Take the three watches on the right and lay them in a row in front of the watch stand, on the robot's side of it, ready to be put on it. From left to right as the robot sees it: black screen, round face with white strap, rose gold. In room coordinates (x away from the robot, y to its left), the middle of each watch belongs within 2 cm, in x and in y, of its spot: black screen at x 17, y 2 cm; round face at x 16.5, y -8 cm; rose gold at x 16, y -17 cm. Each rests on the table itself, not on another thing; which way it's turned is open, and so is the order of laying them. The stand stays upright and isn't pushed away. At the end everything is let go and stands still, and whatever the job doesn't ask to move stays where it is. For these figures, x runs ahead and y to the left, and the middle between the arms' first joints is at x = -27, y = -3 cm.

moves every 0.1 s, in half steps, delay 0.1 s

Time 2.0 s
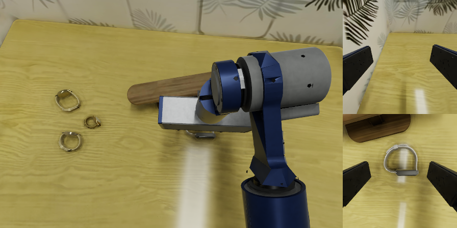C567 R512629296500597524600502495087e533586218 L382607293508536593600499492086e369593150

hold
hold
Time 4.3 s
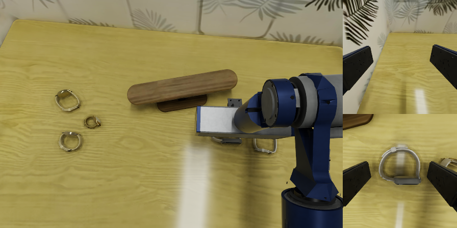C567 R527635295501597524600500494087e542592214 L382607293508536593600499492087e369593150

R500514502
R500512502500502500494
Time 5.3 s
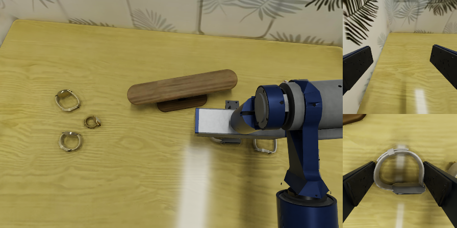C567 R527640296501597525600500494067e542592213 L382607293508536593600499492087e369593150

R500500500500500500493
R500500500500500500493
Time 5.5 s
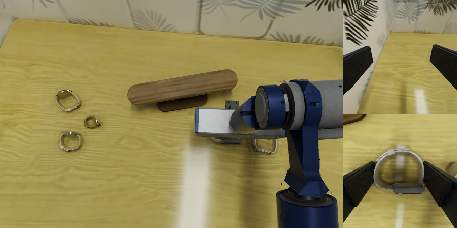C567 R527640296501597525600500494067e542592213 L382607293508536593600499492087e369593150

R500492500500500500493
R500482500
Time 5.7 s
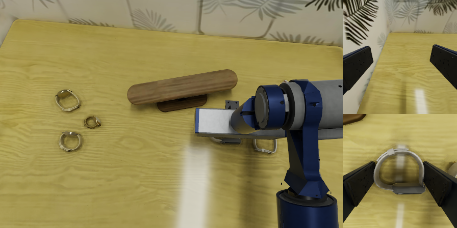C567 R527640296501597525600500494067e542592213 L382607293508536593600499492087e369593150

R500466500
R500454500
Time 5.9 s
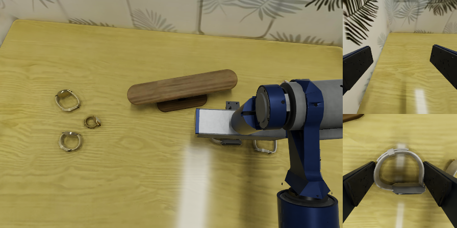C567 R527639295501597524600500494067e542592214 L382607293508536593600499492087e369593150

R500472502
R500494502
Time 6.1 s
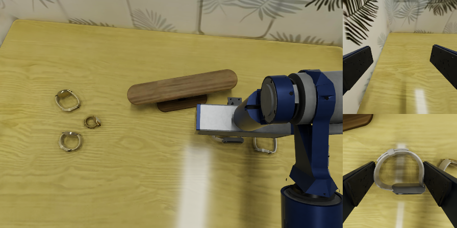C567 R527634295501597524600500494067e542591215 L382607293508536593600499492087e369593150

hold
hold
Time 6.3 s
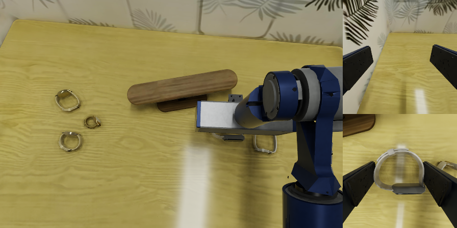C567 R527633296501597524600500494067e542590216 L382607293508536593600499492087e369593150

hold
R476500498
R453500497500498500490
R421498496500492500490
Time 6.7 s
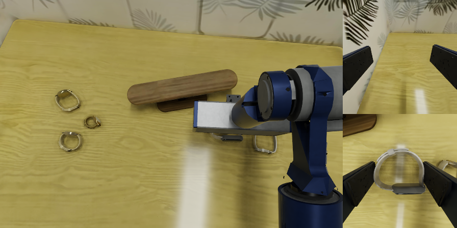C567 R526633296502597524600500493067e541590216 L382607293508536593600499492087e369593150

R393496497500488500490
R379496494500484500490
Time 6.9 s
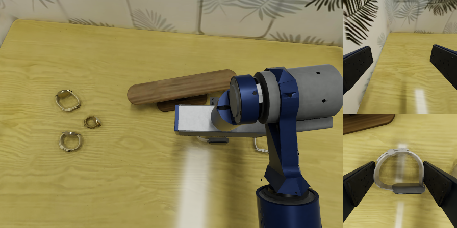C567 R515634294501597523600500497067e536588216 L382607293508536593600499492087e369593150

R381494496500482500490
R377494496500482500490
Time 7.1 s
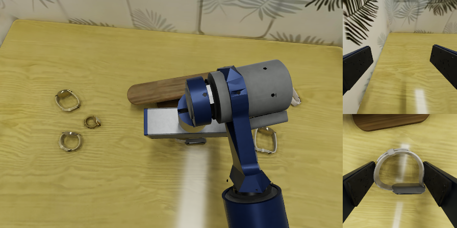C567 R502633294499597523600500503067e530585216 L382607293508536593600499492087e369593150

R379496494500484500490
R379502496500484500490
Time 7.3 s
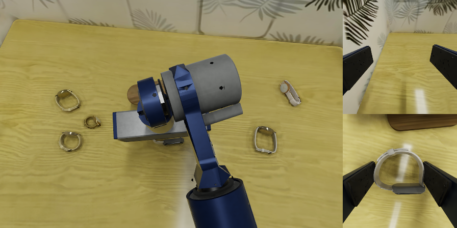C567 R489633293498597523600500510067e525581217 L382607293508536593600499492087e369593150

R383506496500486500490
R415514497500490502490
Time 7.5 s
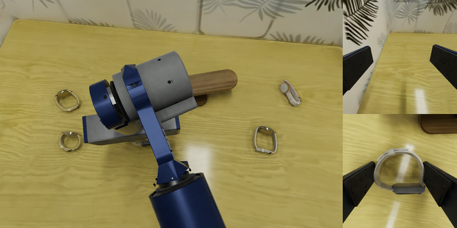C567 R477634293497597523599500515067e519575219 L382607293508536593600499492087e369593150

R444522500502494502490
R472526503
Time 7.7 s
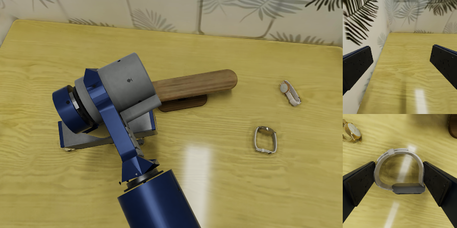C567 R469635293495597523598501519067e516572220 L382607293508536593600499492087e369593150

R492524499
R500518498
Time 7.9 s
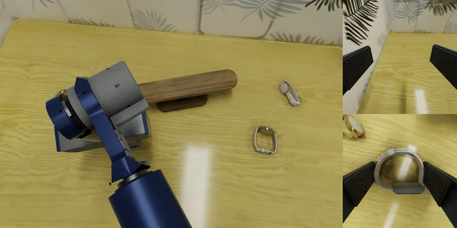C567 R466639292495597523598500520067e515570220 L382607293508536593600499492087e369593150

R502514500
R500506500500500500517
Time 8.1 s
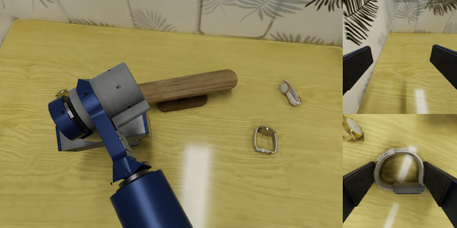C567 R466639293495597524598500519067e515570220 L382607293508536593600499492087e369593150

R500502500500500500517
R500500500500500500507
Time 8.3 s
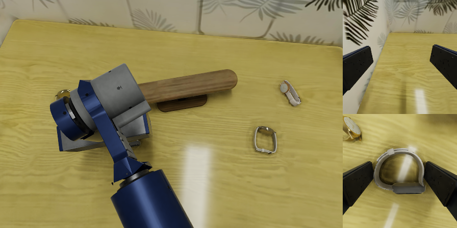C567 R466640293495597524598500519079e515570220 L382607293508536593600499492087e369593150

hold
hold
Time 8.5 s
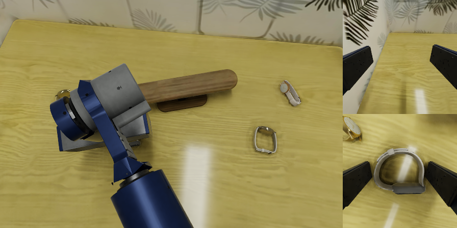C567 R466640293495597524598500520083e515570220 L382607293508536593600499492087e369593150

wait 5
R502478496
R503456490
R523460488498502500500
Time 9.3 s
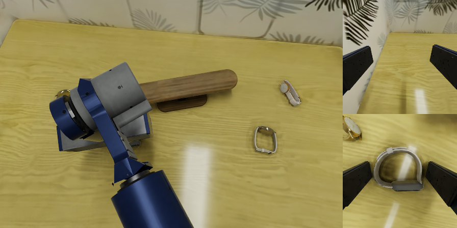C567 R466637293495597524598500519083e515571220 L382607293508536593600499492087e369593150

R544468494496504500500
R580480494494506499500
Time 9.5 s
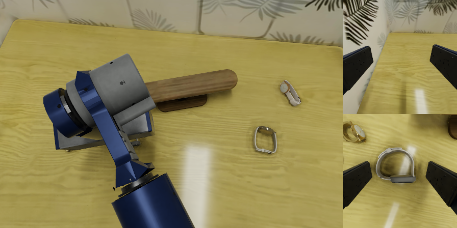C567 R469633292496597524598500518083e516572219 L382607293508536593600499492087e369593150

R606484497492510499500
R618490498490514499495
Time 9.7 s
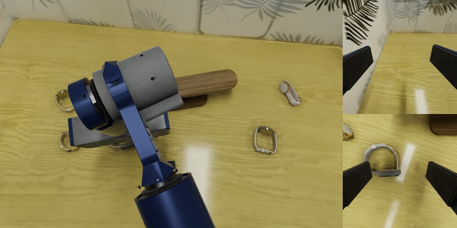C567 R479630291496598521599500516083e520576219 L382607293508536593600499492087e369593150

R616492498490514499495
R617494500490514499494
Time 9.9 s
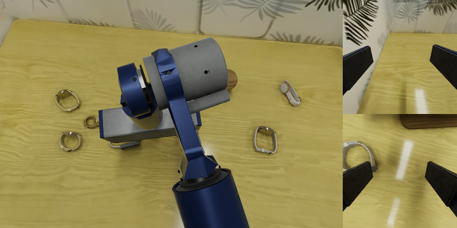C567 R491629291498598518599500510080e525579220 L382607293508536593600499492087e369593150

R619494500488516499495
R619494500488516499495
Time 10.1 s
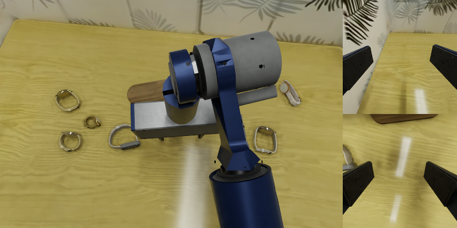C567 R501629291498599514600501506077e528581221 L382607293508536593600499492087e369593150

R617494500488514499500
R621496500490514499500
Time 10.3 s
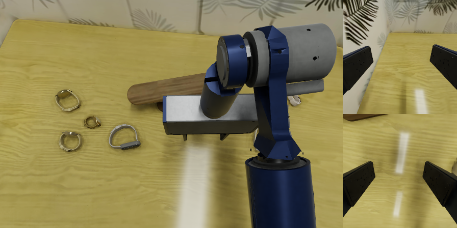C567 R516629290499600508600501499073e535583223 L382607293508536593600499492087e369593150

R617498500490514499500
R611502501492512499500
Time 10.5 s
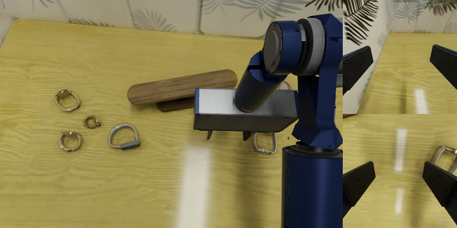C567 R529628290500600504600500494072e541583225 L382607293508536593600499492087e369593150

R605504501494510501500
R574510500496506500500
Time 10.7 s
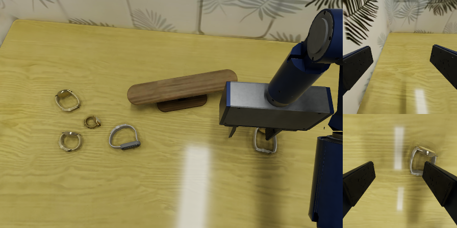C567 R541628290500600501599500490072e547584227 L382607293508536593600499492087e369593150

R546514501498504500500
R520508500
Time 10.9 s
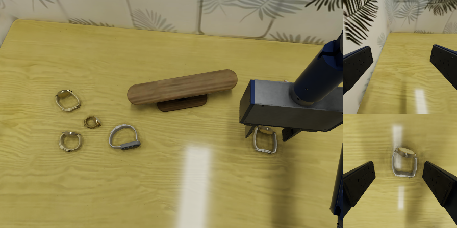C567 R547629290500600500599500487072e551584228 L382607293508536593600499492087e369593150

R504502500
hold
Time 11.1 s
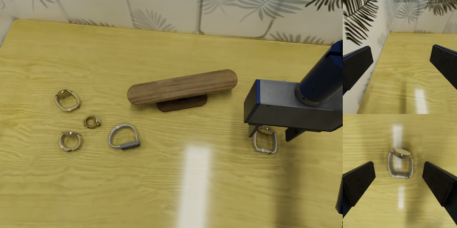C567 R549630291500600500599500487072e552584228 L382607293508536593600499492087e369593150

hold
R504510498
R508520495
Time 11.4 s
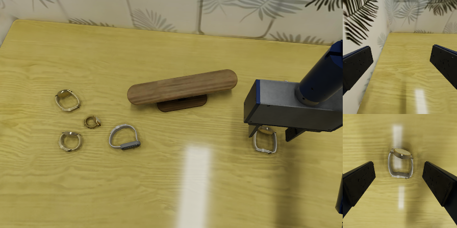C567 R549630291500600500599500487072e552585228 L382607293508536593600499492087e369593150

R504524496
R500528498
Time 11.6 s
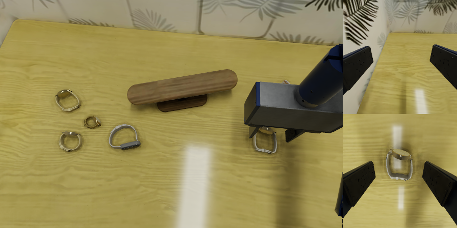C567 R550631291500600501599500487072e553585227 L382607293508536593600499492087e369593150

R500526500
R500514500
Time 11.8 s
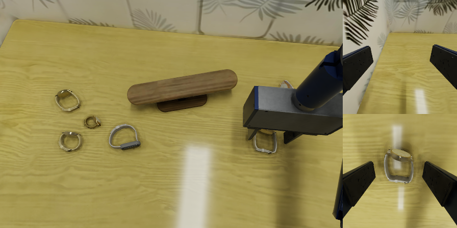C567 R550634290500600501599500487072e553586226 L382607293508536593600499492087e369593150

R500514500500500500495
R500518500500500500495
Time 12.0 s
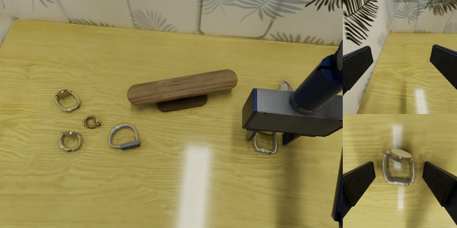C567 R550636290500600501599500488071e553587225 L382607293508536593600499492087e369593150

R500520498
R500514500
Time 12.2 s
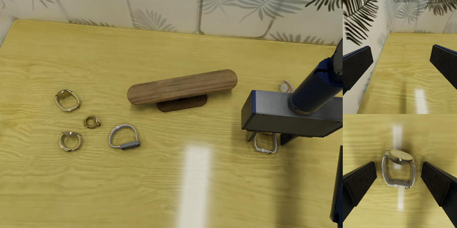C567 R550638290500600501599500488068e553587225 L382607293508536593600499492087e369593150

R500510500500500500493
R500506500500500500493
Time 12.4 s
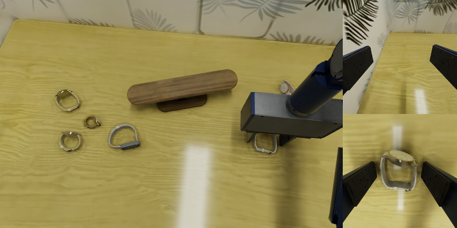C567 R550639290500600501599500488066e553588224 L382607293508536593600499492087e369593150

R500504500500500500486
R500502500500500500486
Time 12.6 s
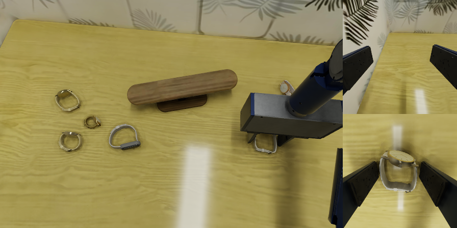C567 R550640290500600501599500488058e553588224 L382607293508536593600499492087e369593150

R500500500500500500486
R500500500500500500486
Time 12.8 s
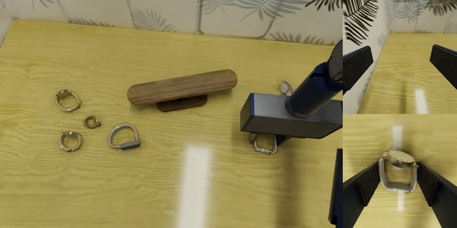C567 R550640291500600501599500488051e553588224 L382607293508536593600499492087e369593150

R500500500500500500486
R500500500500500500486
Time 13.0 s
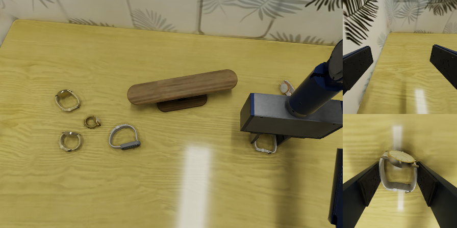C567 R550640291500600501599500488049e553588224 L382607293508536593600499492087e369593150

R500500500500500500493
R500500500500500500493
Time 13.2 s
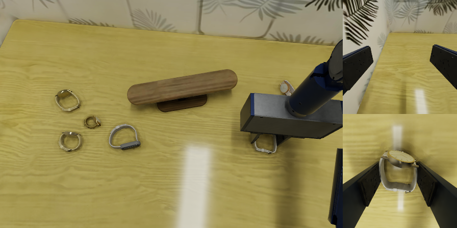C567 R550640291500600501599500488048e553588224 L382607293508536593600499492087e369593150

R500490500500500500493
R500482500
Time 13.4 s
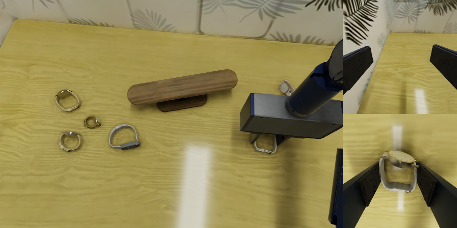C567 R550640291500600501599500488048e553588224 L382607293508536593600499492087e369593150

R500468500
R500454500
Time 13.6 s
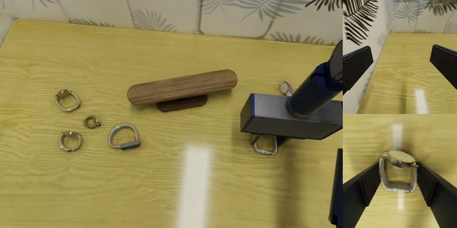C567 R550639290500600500599500488048e553587224 L382607293508536593600499492087e369593150

R500472502
R500492502
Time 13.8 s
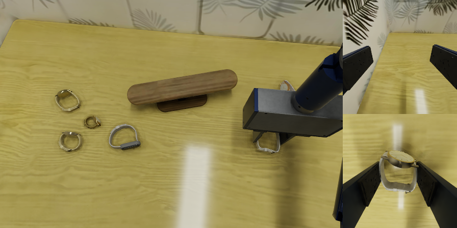C567 R550634290499600500599501487048e553586226 L382607293508536593600499492087e369593150

hold
hold
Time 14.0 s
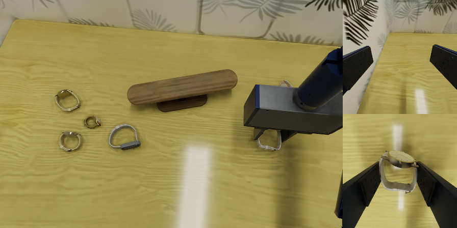C567 R550633290499600500599501487048e553586226 L382607293508536593600499492087e369593150

hold
R478500500
R456500500
R424498500
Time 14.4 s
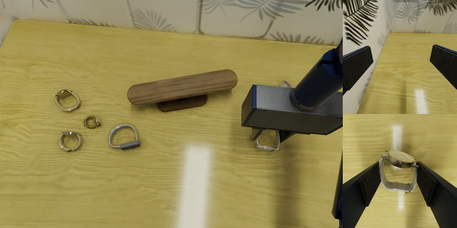C567 R549633290500600500599500487048e552586226 L382607293508536593600499492087e369593150

R400498500
R386496502
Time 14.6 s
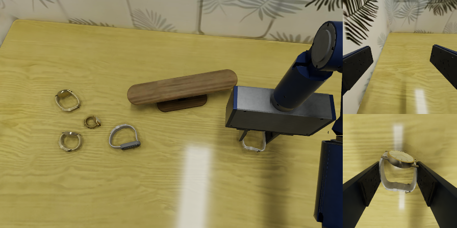C567 R538633290500600500599500487048e546585226 L382607293508536593600499492087e369593150

R384494502
R381496500
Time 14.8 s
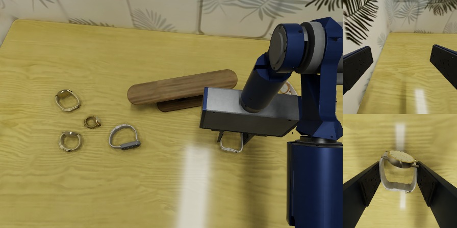C567 R526633290500600500599500487048e540582226 L382607293508536593600499492087e369593150

R383496500
R388502501
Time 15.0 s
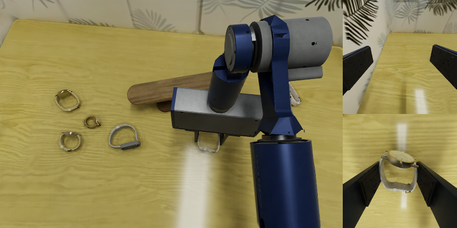C567 R513633290500600499599500487048e533579226 L382607293508536593600499492087e369593150

R388506501
R418518500
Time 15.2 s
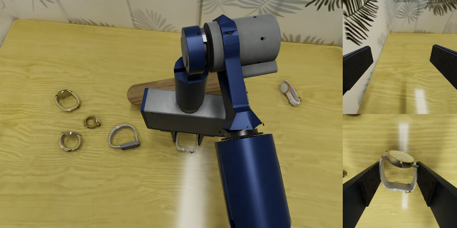C567 R502634290500600499599500487048e527575226 L382607293508536593600499492087e369593150

R446526499
R474528501
